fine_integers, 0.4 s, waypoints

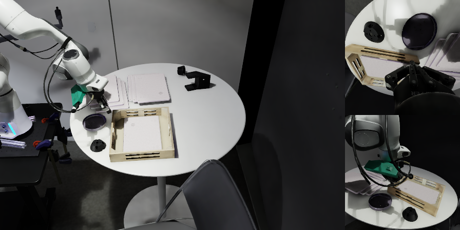R 522 -83 83, 30 10 -95, -30 95 1, 2. Camera 828 -1202 1006, 0 76 -65, 100 0 0
52217,-8296,8257,-4257,27942,789,204

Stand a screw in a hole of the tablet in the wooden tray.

65075,-6371,8021,-8438,23372,2952,135
